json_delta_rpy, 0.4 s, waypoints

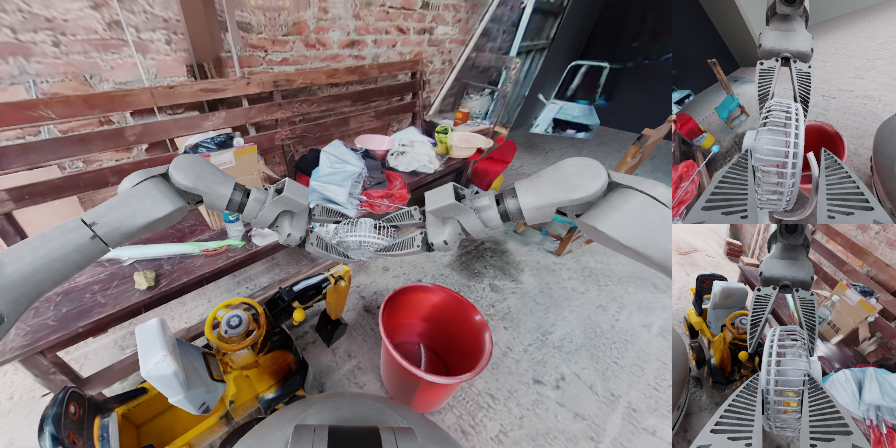R 507 -60 675, 33 76 -57, 89 -5 45, 52. L 511 6 668, 15 -85 -51, -92 6 -38, 87. Base. Camera 42 28 1059, 80 2 -60, 2 -100 0

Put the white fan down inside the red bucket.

{"right": {"position": {"x": 0.7, "y": -0.7, "z": -0.5}, "rotation": {"roll": 0.0, "pitch": 0.1, "yaw": -0.2}, "grip": 0.10}, "left": {"position": {"x": -0.4, "y": 0.0, "z": -0.2}, "rotation": {"roll": 0.0, "pitch": 0.0, "yaw": -0.2}, "grip": 1.00}, "base": {"forward": 0.1, "left": -0.1, "turn_left": 0.0}}
